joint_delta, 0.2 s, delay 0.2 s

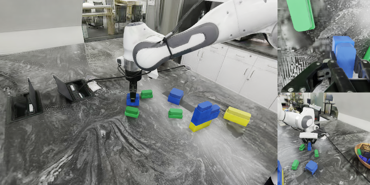R joints -4 36 13 -83 -9 119 -24, 713 78 42, 0 -1 -100, -55 83 -1, 31. Camera 375 574 499, 43 -70 -57, -84 -55 4

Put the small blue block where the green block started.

R497521503527505491483469
